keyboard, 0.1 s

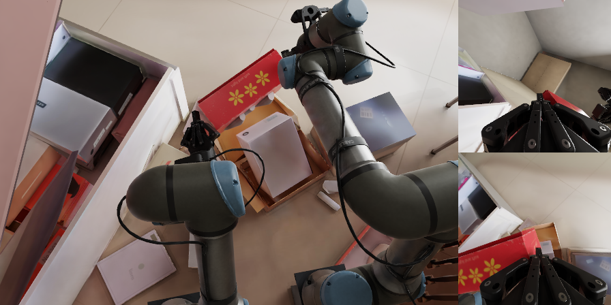R 183 986 679, -34 92 20, 89 24 38, 0. L -97 985 494, -17 -18 97, 84 -54 5, 0. Camera 1579, 0 93 36, 100 0 0

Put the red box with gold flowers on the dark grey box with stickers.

R> d6 f2 s2 L> d4 f2 w1
